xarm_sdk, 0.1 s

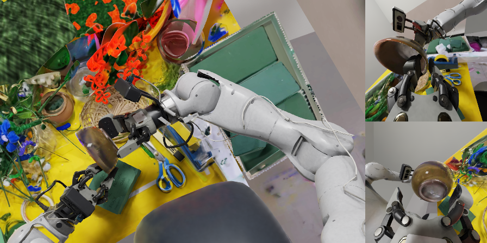R 375 113 295, -20 97 14, 67 24 -70, 121. L 326 126 264, 46 -89 2, -84 -44 -33, 13. Camera 180 4 1281, 18 -7 -98, -35 -94 0
right.set_servo_cartesian([374.8, 113.4, 295.4, -78.9, -44.5, 3.6])
right.set_gripper_position(850)
left.set_servo_cartesian([325.8, 125.9, 264.1, -85.7, -70.7, -156.8])
left.set_gripper_position(94)

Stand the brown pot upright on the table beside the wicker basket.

right.set_servo_cartesian([393.6, 58.6, 291.3, -82.5, -44.6, 3.8])
left.set_servo_cartesian([322.5, 145.0, 270.4, -105.6, -66.7, -139.6])
left.set_gripper_position(0)
